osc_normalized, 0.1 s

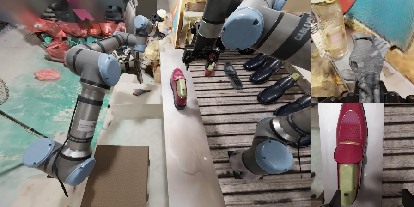R 358 -185 617, 0 0 -100, 4 -100 0, 88. L 880 -28 493, 67 -42 -61, -53 -85 0, 31. Camera -117 2 1024, 56 1 -83, 2 -100 0

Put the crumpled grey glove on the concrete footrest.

[0.000, 0.000, 0.000, 0.000, 0.000, 0.000, -1.00, -0.008, 0.008, 0.001, 0.000, 0.000, 0.000, 0.99]
